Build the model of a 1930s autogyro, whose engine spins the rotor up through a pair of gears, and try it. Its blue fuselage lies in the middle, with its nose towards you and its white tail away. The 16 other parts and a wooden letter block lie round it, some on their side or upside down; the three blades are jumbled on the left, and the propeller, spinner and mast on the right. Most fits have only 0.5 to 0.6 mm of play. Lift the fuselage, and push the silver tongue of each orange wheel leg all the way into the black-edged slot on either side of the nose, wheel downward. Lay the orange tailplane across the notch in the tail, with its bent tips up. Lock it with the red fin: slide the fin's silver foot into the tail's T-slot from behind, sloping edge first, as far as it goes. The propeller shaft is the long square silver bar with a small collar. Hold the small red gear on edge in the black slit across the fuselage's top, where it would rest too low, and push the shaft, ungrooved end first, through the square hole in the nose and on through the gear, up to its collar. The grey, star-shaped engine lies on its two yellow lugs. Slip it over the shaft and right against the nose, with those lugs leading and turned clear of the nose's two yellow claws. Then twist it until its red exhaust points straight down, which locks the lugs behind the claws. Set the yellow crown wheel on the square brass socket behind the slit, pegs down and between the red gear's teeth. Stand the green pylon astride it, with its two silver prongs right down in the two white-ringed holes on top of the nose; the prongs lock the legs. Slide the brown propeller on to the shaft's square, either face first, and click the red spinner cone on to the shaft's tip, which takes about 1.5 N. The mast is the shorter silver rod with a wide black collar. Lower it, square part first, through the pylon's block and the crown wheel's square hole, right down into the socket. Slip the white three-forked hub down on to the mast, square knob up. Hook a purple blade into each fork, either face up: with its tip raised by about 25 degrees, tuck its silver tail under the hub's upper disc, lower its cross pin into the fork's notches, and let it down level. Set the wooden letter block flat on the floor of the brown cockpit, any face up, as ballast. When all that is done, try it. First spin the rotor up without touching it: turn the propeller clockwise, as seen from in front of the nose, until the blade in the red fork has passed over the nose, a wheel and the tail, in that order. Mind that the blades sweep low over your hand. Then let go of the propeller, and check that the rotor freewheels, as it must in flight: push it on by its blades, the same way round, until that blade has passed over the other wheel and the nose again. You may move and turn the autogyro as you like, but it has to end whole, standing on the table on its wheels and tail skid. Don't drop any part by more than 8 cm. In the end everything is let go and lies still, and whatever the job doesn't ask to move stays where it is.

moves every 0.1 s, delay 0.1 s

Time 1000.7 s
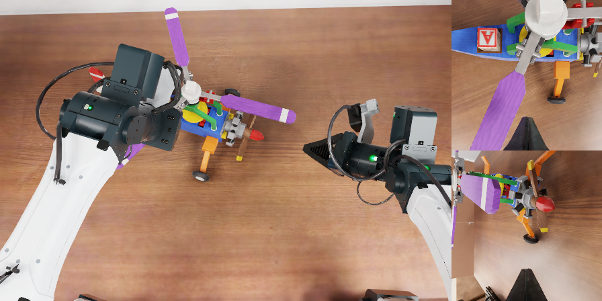C569 R538685322422550538554584501000 L472674329512590541596500472000

hold
hold
hold
hold
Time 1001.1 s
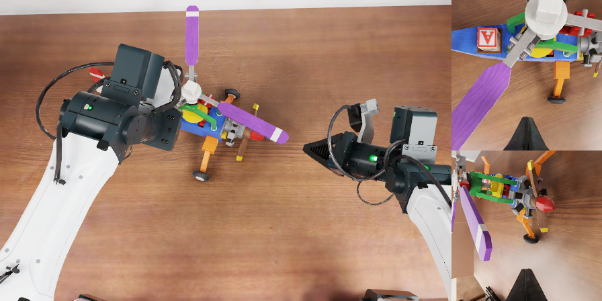C569 R538685322422550538554584501000 L472674329512590541596500472000

hold
hold
hold
hold
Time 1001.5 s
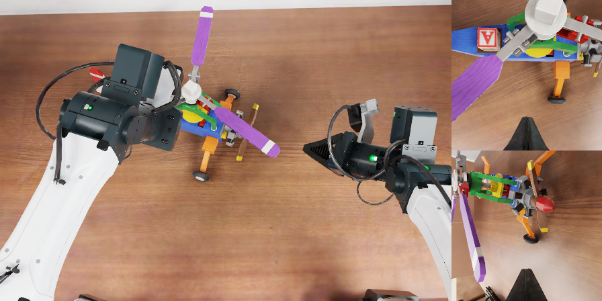C569 R538685322422550538554584501000 L472674329512590541596501472000

hold
hold
L492490509500497500500
L485479517500494500500
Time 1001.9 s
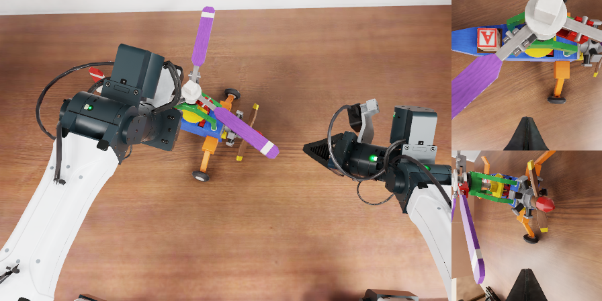C569 R538685322422550538554584501000 L472673328511591541596501472000

L481485526501493500500
L480500526500492500500
L482513520498493501500
L487512518498495500500
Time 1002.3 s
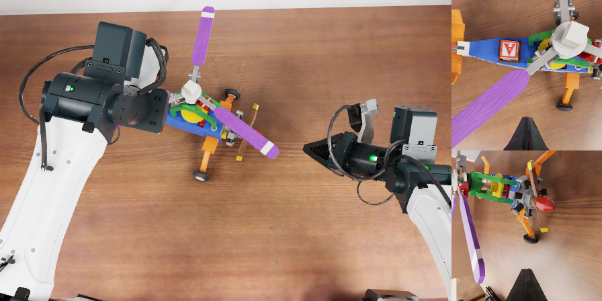C569 R538685322422550538554584501000 L466669335508590542598501479000

L490510516500496500500
L492510514500497500500
L493512511
L494515510498497500500
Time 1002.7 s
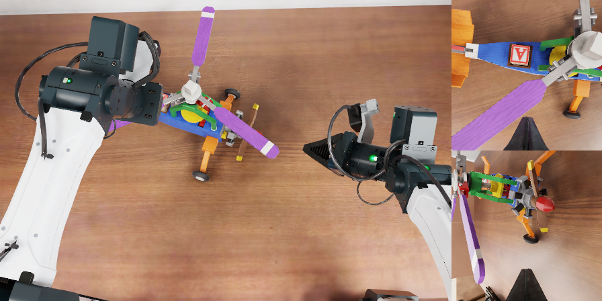C569 R538685322422550538554584501000 L464670338507590544598501482000

L494516509498497500500
L494518508497497500500
L493519506497497500500
L494519504497497501500
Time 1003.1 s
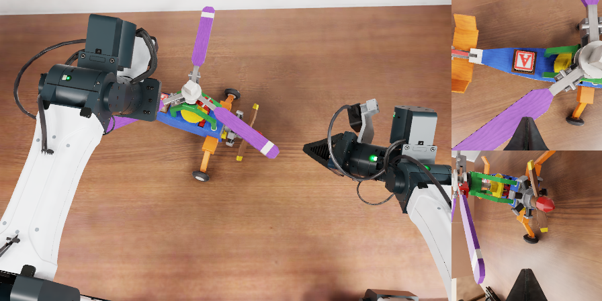C569 R538685322422550538554584501000 L463671340507589545599501483000

L496518502496498501500
L496517501496498501500
L497516501496498500500
L497516500496498500500
L497516500496498500500
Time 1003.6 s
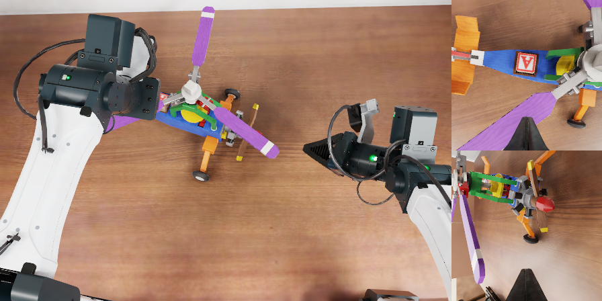C569 R538685322422550538554584501000 L462672341507589545599501484000

L497514500496499500500
L498509501
L499504500
hold
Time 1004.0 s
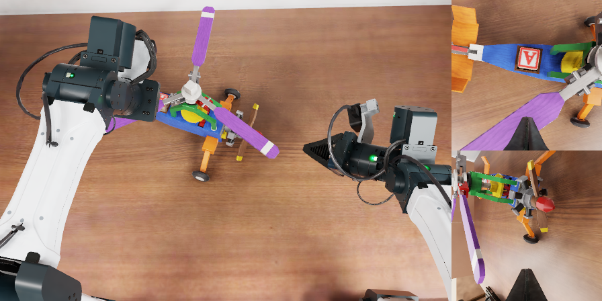C569 R538685322422550538554584501000 L461675341506590542599501485000

hold
hold
hold
L498488511501499500500
L496477521501498500500
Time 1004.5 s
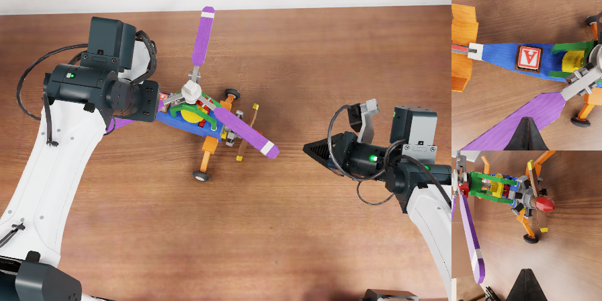C569 R538685322422550538554584501000 L461676341506591542599501485000

L496490526502497500500
L497509525503497500500
L498523514
L498530505
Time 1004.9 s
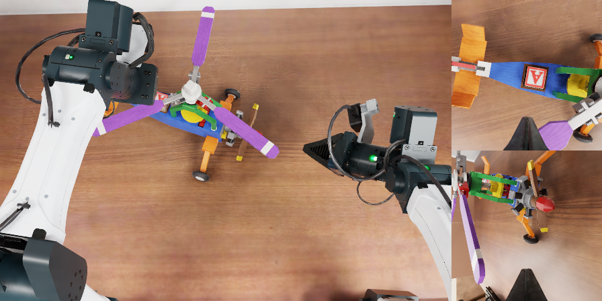C569 R538685322422550538554584501000 L460675349505590544599501487000

L499530495
L500526491498500500500
L503516481499501500500
L506502473500503500500
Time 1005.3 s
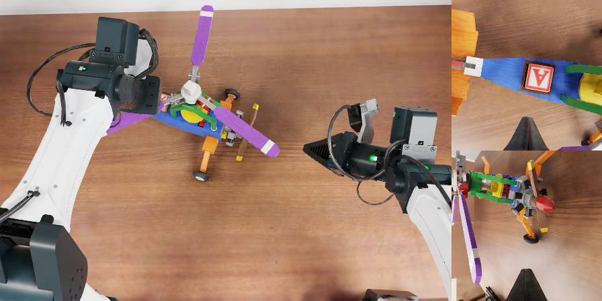C569 R538685322422550538554584501000 L460688347504591540599501487000

L511490468502505499500
L517484469505506499500
L521487472504508499500
L522491475503508500500
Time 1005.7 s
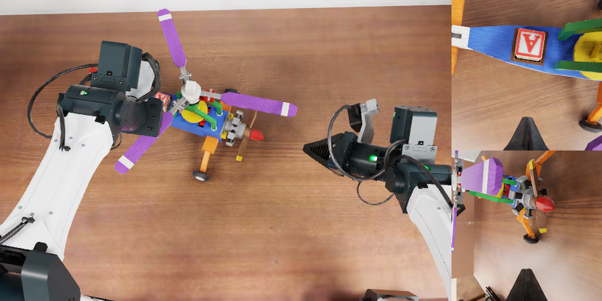C569 R538685322422550538554584501000 L462688338506591540599501484000

L519493481502507500500
L518493485502506500500
L516491488502506499500
L517491487502506499500
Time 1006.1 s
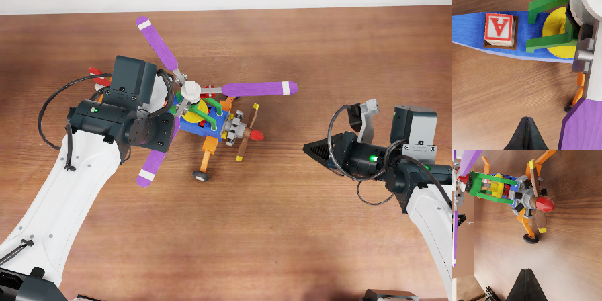C569 R538685322422550538554584501000 L468687332509591540597501476000

L514482489502505499500
L512473490502504500500
L508461495503503499500
L508448502506502498500
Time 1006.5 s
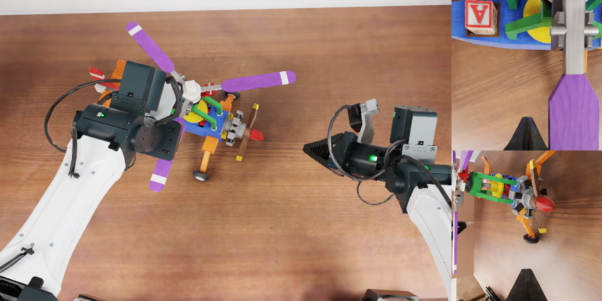C569 R538685322422550538554584501000 L471685327509593536596501473000

L506456505507501498500
L506470504506501498500
L505482501504501499500
L505484500504501499500
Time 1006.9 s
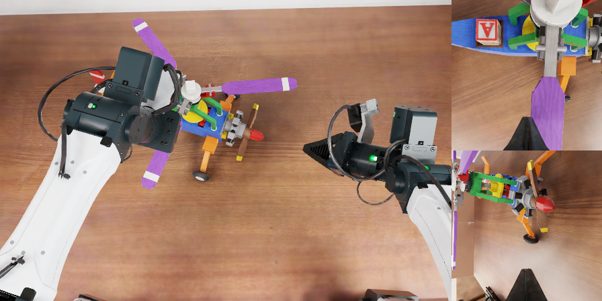C569 R538685322422550538554584501000 L471678329510592538596501473000

L505484500504501499500
L505484500504501499500
L503486500504501499500
L502489500503501499500
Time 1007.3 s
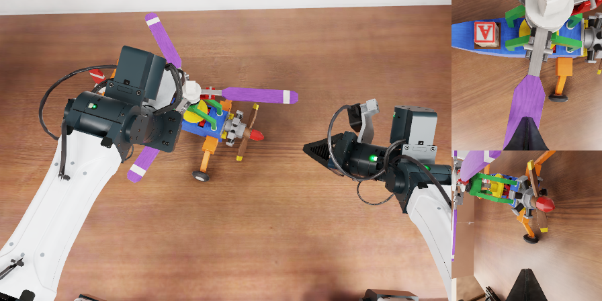C569 R538685322422550538554584501000 L472676329511591540596501472000

L501494500
L501498500
hold
hold
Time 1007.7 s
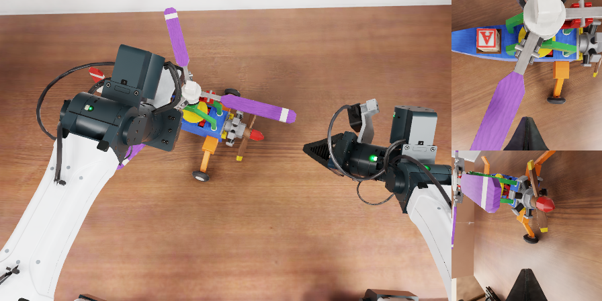C569 R538685322422550538554584501000 L472674329512590541596501471000

hold
hold
hold
hold
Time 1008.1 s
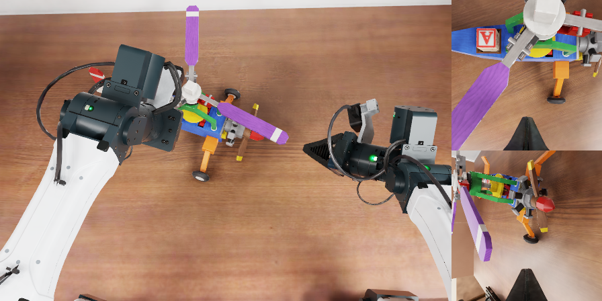C569 R538685322422550538554584501000 L472674329512590541596501471000

hold
hold
hold
hold
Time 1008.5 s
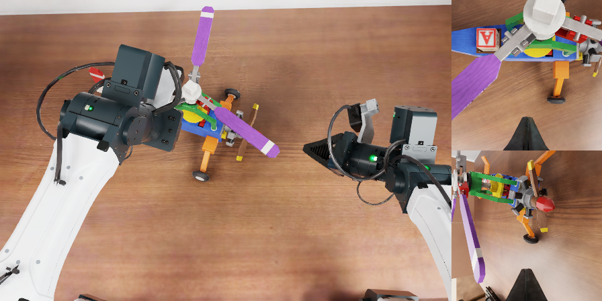C569 R538685322422550538554584501000 L472674329512590541596501471000

hold
hold
L492490509500497500500
L484479517500494500500
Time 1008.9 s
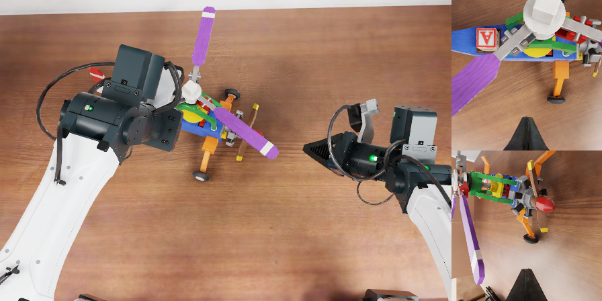C569 R538685322422550538554584501000 L472673328512590541596501471000

L481486525501493500500
L479503526499492500500
L481516521497493501500
L485515518497495501500
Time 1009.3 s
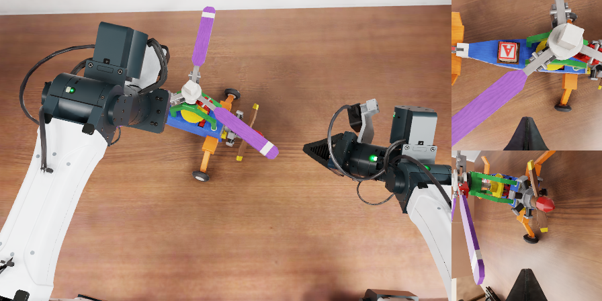C569 R538685322422550538554584501000 L467668334509590544598501478000

L488513515499496501500
L491512513500497500500
L492514511499497500500
L492518508497497501500
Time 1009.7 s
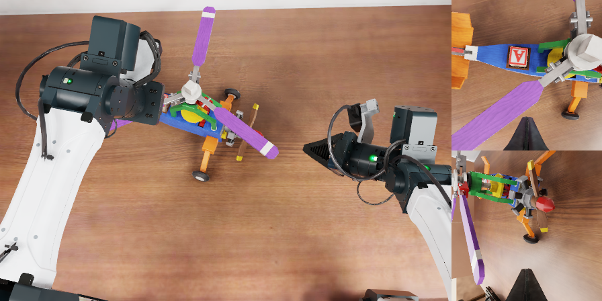C569 R538685322422550538554584501000 L464669338508589545598501482000

L491521508497497501500
L491522508497497501500
L491523505496497501500
L493523502494498501500
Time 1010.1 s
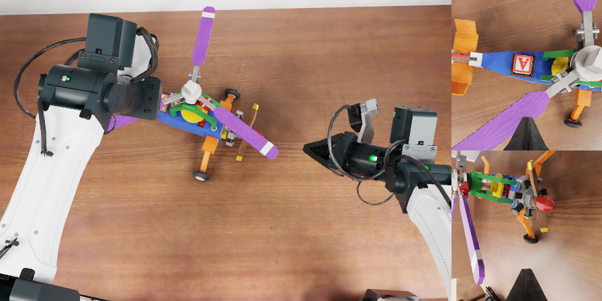C569 R538685322422550538554584501000 L463670341507588547599501483000

L494522501494498501500
L494520500495498501500
L494519500496498501500
L494518500496498501500
